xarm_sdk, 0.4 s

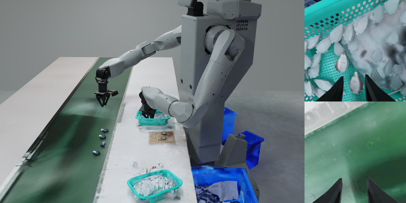R 552 -368 106, 0 -1 -100, 72 70 0, 33. L 285 -205 30, -24 -29 -93, -70 71 -4, 30. Camera 972 1697 886, -33 -88 -34, -94 35 0
right.set_servo_cartesian([551.5, -367.9, 106.2, -179.9, 0.3, 134.1])
right.set_gripper_position(314)
left.set_servo_cartesian([285.4, -205.3, 29.8, -177.6, -21.7, -136.2])
left.set_gripper_position(279)

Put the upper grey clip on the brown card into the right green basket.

right.set_servo_cartesian([551.6, -368.1, 106.2, -179.8, 0.3, 134.1])
right.set_gripper_position(322)
left.set_servo_cartesian([302.1, -185.6, 101.3, -177.3, -21.8, -136.2])
left.set_gripper_position(287)
